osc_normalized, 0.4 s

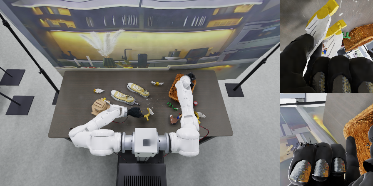R 581 -442 161, -14 -39 -91, -92 39 -2, 29, tips 1 -137 203, 4 -169 195, 2 -128 109, 15 -127 98, 24 -125 89. L 293 12 91, -15 -35 -92, 32 -90 29, 4, tips -4 155 182, 0 157 178, -18 123 105, -6 123 92, 0 126 80. Camera -151 42 1347, 47 -2 -88, 0 -100 2

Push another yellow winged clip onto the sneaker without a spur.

[-0.189, 0.306, 0.016, 0.210, -0.189, -0.039, 0.47, 0.014, -0.013, -0.006, 0.000, 0.000, 0.000, 0.000, 0.000, 0.000, 0.000, 0.000, 0.000, 0.000, 0.000, 0.000, 0.238, -0.237, 0.042, -0.150, 0.095, 0.231, 1.00, 0.000, 0.000, 0.000, 0.000, 0.000, 0.000, 0.000, 0.000, 0.000, 0.000, 0.000, 0.000, 0.000, 0.000, 0.000]
